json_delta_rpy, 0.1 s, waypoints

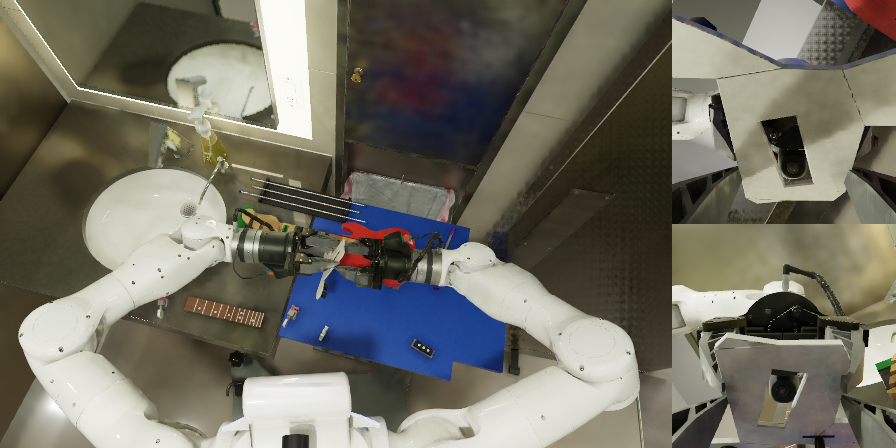R 386 -68 215, 11 99 -1, 88 -10 -46, 57. L 395 -58 231, -11 -99 1, 88 -10 -46, 57. Camera 40 -39 1083, 44 -2 -90, -2 -100 1

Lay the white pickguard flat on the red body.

{"right": {"position": {"x": -1.4, "y": 1.2, "z": 0.0}, "rotation": {"roll": 0.6, "pitch": 0.4, "yaw": 0.3}, "grip": 0.19}, "left": {"position": {"x": 0.1, "y": -0.6, "z": -0.9}, "rotation": {"roll": 0.5, "pitch": 0.2, "yaw": 0.2}, "grip": 0.82}}
